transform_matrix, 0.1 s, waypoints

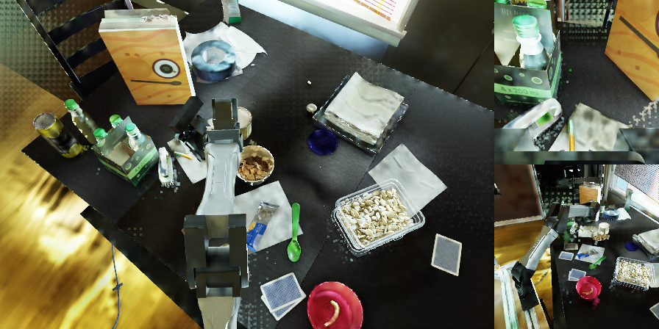R 543 298 78, 18 83 -53, 98 -17 7, 27. Camera 148 1 805, 46 17 -87, 31 -95 -1
matrix: 0.030 0.984 0.177 0.543 0.534 -0.166 0.829 0.298 0.845 0.070 -0.530 0.078; gripper: 0.027

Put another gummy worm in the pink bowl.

matrix: 0.096 0.983 0.157 0.540 0.552 -0.184 0.813 0.305 0.828 0.008 -0.560 0.056; gripper: 0.029
